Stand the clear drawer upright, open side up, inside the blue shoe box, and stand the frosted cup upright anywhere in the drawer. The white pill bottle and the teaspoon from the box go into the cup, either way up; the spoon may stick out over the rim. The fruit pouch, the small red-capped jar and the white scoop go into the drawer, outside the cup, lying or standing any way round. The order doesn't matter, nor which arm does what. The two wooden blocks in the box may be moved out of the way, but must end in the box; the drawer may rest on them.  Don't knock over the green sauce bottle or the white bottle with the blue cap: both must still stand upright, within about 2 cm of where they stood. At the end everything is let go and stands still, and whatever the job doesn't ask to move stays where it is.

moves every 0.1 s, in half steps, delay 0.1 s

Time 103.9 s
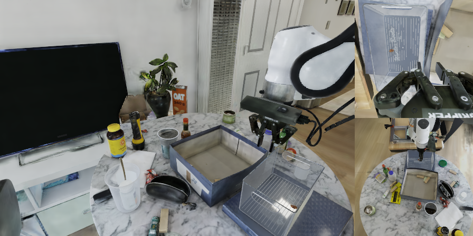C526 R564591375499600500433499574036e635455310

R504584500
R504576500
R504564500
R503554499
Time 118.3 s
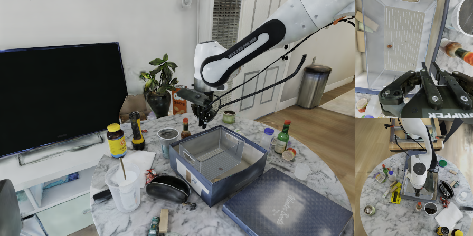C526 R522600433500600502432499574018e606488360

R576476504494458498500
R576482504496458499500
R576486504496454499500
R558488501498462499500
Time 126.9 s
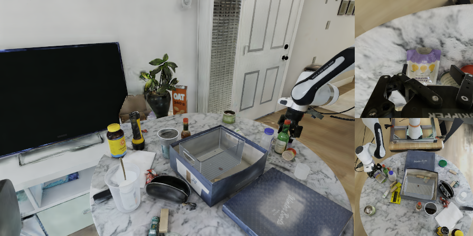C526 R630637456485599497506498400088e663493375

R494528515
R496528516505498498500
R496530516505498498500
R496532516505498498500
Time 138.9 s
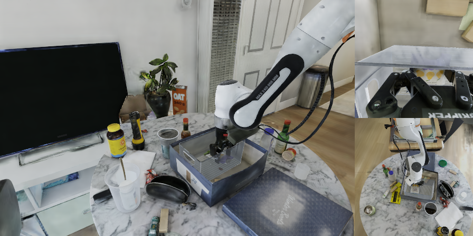C526 R542635414503600499418502443064e611490365

R486526503502504505490
R486528503502504505490
R486522503502506505490
R486516503502506505490
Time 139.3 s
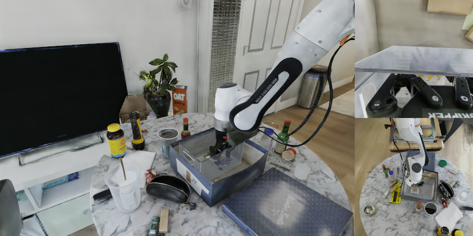C526 R542638414503600499418502442064e611492366

R486512503502506505490
R486510503502506505514
R487510501502504505513
R487508501502504505513
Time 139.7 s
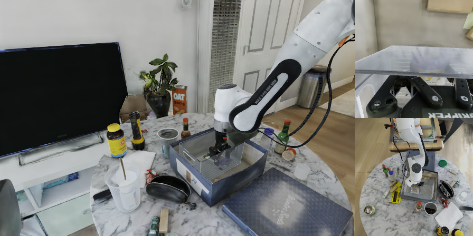C526 R541638414503600499418502443067e610493366

R489508500502504505507
R493506502
R497504501
hold
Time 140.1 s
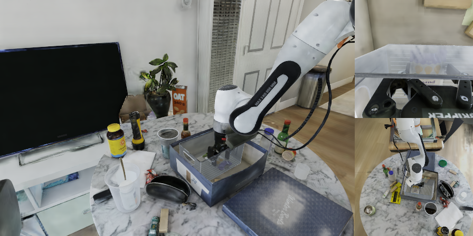C526 R540639414501600500417501444077e610493367

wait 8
R501472498
R501444498
R501398498
R505360493
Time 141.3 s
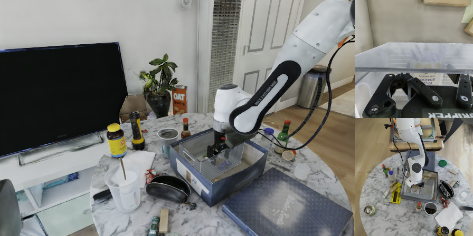C526 R539637416500600502417501444077e611492366

R514336486
R523326479495500496500
R543330474494496498500
R557340471496494499500
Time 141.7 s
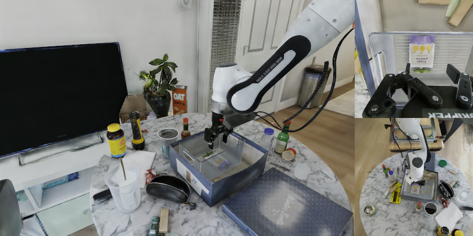C526 R536616419499600504416501445077e615482360

R585384471497494501500
R608424472499492502500
R621456470499492502500
R595478471499494502500
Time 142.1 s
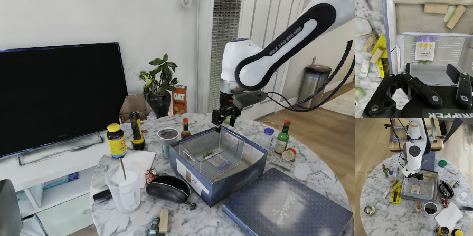C526 R544598419498600505417501444077e622471351

R590490473500494504500
R590498473500494504500
R600502475502492507500
R582498477502494505500
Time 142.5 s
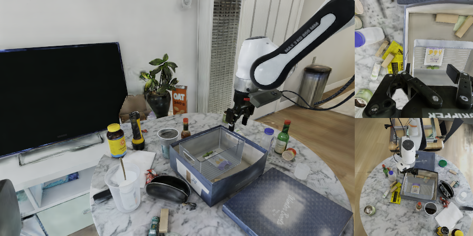C526 R557598419497600507418501442077e628466346

R585500480502494505500
R590500480504494506500
R598504481504492506500
R583502481505494504500
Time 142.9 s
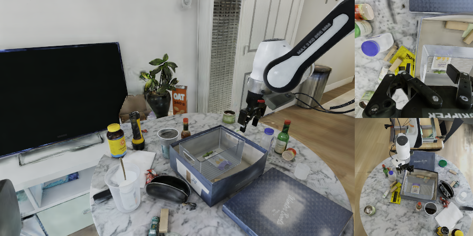C526 R568599419494599509420500441077e631463342

R585502482505494504495
R588504483505494504495
R599506483504494506495
R581502485505494504500
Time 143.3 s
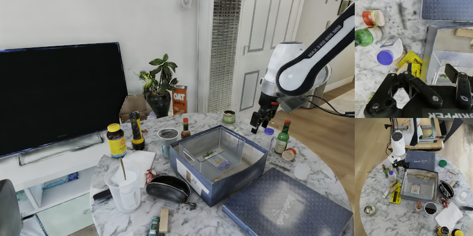C526 R579601420492599511421500439072e634462340

R586504484505494504500
R588504485507494505500
R598506485507494505500
R581504485506494502500
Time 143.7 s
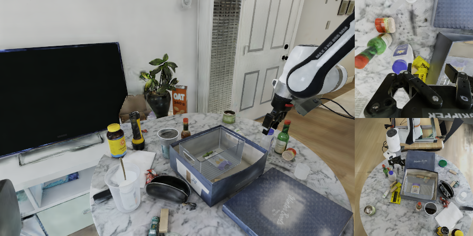C526 R591603420489598513422499437072e637460338

R583504486506494502500
R585504486507494503500
R595506488507494503500
R579504486506494502500
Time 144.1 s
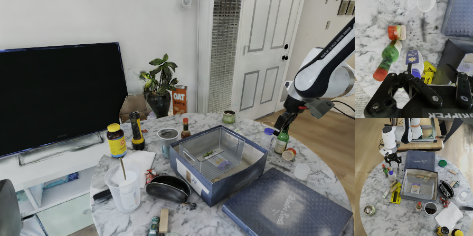C526 R602605421486598515423499436072e639460337

R581506487506494502500
R576504487506494502500
R573504488506494500500
R569504489506494500500
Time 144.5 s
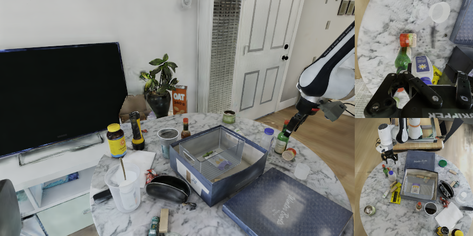C526 R613607421484597517424499435072e642460337

R556504488506496500500
R548504487504496501500
R539504488
R535504488
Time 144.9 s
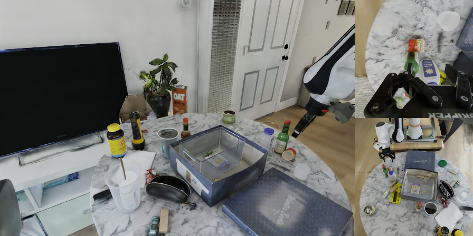C526 R621607422483597519425500434072e643460337

R529504488502496501500
R527506487
R527506487
R527506487
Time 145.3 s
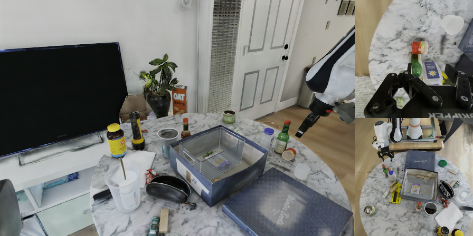C526 R625607422482596520426500433072e644459337

R520506487
R514506486
R508506486
R506506485
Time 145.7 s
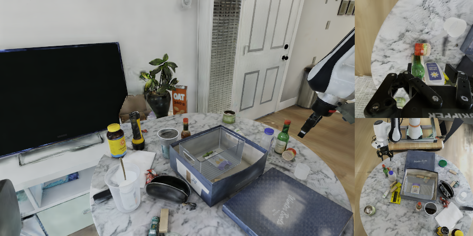C526 R627608422482596520426501433072e645459337

R505504487
R506502491
R503500497
hold
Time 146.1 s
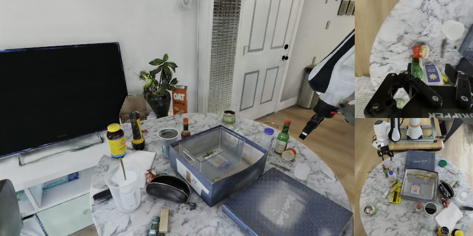C526 R627608420482596520427500432072e645459337

hold
hold
R498520506503500499500
R494542510
R487570516
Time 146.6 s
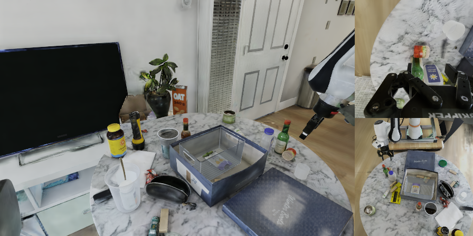C526 R628609420482596520427501432072e646460338

R479594520
R477598525
R475602531
R478596534
